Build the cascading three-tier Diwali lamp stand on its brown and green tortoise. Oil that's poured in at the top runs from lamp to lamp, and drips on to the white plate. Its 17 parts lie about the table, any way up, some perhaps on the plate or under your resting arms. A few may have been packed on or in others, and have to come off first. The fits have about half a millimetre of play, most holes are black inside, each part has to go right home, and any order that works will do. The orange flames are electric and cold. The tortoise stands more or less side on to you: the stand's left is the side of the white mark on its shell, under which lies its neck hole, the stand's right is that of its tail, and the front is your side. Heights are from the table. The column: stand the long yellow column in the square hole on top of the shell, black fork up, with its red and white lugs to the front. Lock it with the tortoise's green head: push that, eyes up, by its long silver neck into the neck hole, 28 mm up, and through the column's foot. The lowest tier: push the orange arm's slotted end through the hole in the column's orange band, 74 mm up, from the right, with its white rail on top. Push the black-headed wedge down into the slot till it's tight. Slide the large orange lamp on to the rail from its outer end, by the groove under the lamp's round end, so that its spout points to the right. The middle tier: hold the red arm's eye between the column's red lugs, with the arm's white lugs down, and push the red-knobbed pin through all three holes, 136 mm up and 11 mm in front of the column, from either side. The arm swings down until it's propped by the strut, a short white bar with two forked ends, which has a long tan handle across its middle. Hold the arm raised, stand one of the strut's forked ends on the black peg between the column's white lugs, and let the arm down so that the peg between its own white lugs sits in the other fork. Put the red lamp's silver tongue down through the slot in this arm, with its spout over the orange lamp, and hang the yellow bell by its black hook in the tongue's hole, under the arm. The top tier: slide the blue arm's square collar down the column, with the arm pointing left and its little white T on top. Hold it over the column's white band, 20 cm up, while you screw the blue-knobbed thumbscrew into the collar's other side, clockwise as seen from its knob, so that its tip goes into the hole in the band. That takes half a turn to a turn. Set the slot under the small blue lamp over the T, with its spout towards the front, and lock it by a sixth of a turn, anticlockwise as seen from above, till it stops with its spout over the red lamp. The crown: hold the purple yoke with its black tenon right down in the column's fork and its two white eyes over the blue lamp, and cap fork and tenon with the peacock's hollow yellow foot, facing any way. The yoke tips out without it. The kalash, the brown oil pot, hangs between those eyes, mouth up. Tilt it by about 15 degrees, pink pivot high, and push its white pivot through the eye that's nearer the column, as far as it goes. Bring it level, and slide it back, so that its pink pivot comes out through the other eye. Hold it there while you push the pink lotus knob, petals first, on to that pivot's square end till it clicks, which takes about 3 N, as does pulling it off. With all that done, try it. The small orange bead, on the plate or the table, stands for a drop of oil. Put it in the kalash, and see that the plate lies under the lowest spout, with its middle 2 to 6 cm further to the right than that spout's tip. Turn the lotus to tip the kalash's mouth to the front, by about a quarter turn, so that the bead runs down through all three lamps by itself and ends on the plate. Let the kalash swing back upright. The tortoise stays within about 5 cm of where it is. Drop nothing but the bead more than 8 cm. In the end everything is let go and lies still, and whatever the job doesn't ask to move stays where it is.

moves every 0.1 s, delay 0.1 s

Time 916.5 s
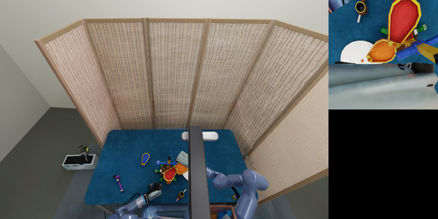C546 R531759362495600505411493545013e605676304 L478801338490544589599502511021e411746262

L472487505494491487500
L467486507494489486500
L469488507493489485500
L472489508493489485500
L473490509493489485500
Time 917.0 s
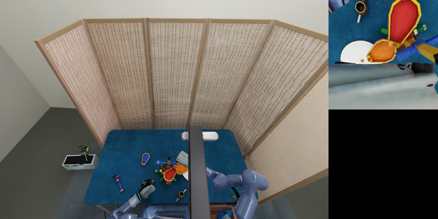C546 R531759362495600505411493545013e605676304 L465795341488557581594480527022e410744258

L475491510493489485500
L475492511494489486500
L478493511494490486500
L479494511493490485500
L480495512493489485500
